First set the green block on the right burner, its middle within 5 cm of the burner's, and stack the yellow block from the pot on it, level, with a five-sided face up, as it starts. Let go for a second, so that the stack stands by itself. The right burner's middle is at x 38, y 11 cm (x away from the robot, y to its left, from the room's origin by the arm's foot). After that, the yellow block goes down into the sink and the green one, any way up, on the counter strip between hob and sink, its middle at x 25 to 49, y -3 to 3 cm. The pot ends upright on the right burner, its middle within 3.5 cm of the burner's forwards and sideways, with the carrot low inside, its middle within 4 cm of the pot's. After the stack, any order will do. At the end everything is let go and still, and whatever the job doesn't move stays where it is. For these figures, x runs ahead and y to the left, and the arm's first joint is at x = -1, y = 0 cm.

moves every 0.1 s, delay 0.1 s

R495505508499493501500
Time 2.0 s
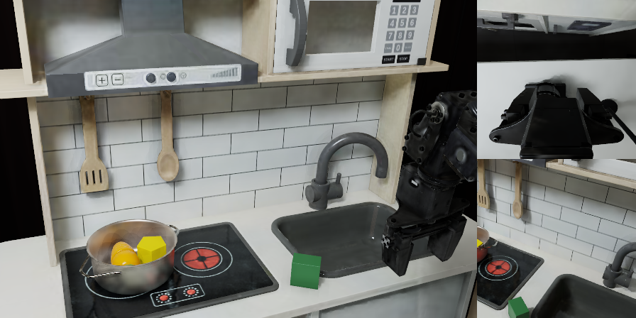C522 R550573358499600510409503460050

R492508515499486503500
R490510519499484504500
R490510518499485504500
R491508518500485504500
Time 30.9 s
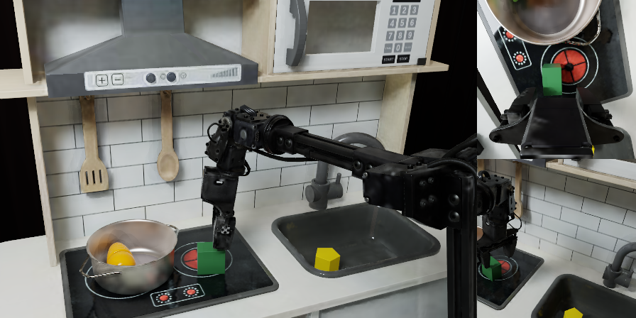C522 R498593401490599499505500400049

R492502494
R494500495
R496500497
R496500496
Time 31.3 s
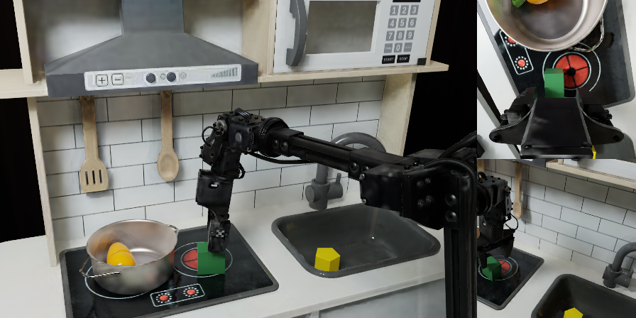C522 R496593400490599499505499400049

R496500496
R498500498
hold
hold
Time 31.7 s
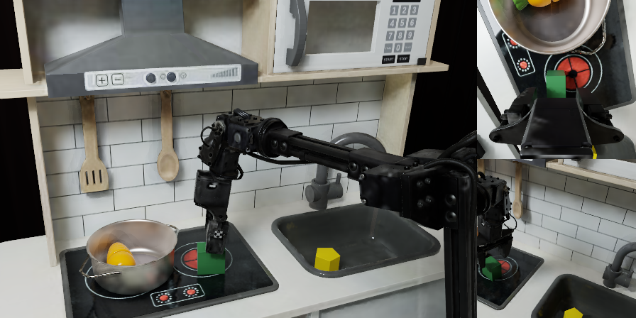C522 R495594399489599498506499400049

hold
R499507499
R499514500500498500500
R498515500
R498514499
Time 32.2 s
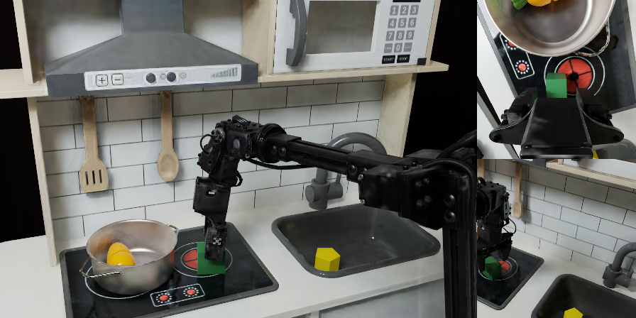C522 R495597399489599498506499400049

R499510499
R500507499
R500503500500499500460
R500502500500499500460
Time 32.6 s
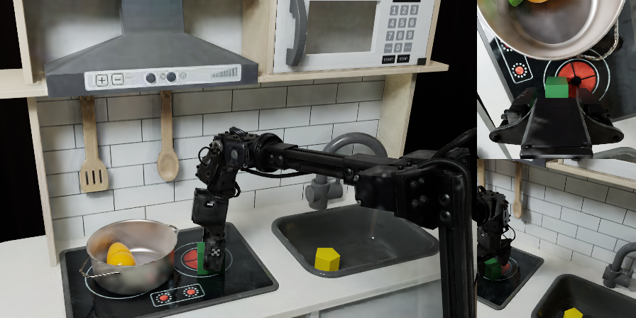C522 R494600399489599498506498400049

R500500500500500500464
R500500500500500500475
R500500500500499500475
R500500500500499500475
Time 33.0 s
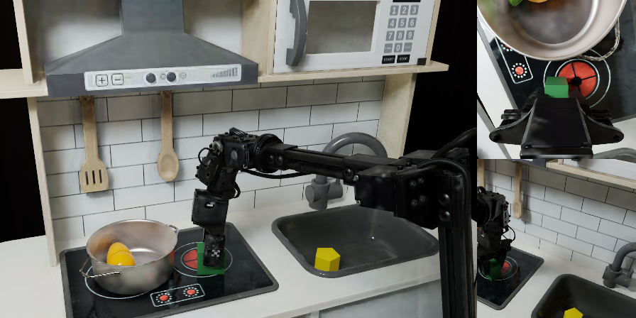C522 R494600399489599498507498400025

R501488501501501500490
R501477500502502501490
R501477500
R501480501
R501485501
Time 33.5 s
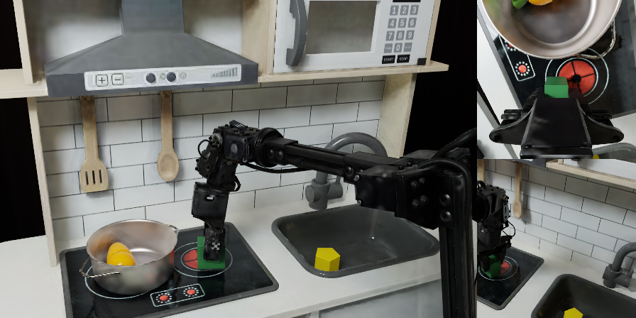C522 R494597399489599497506497400025

R501492501
R501495500
R501495500
R501495501
R501495500
R501495501
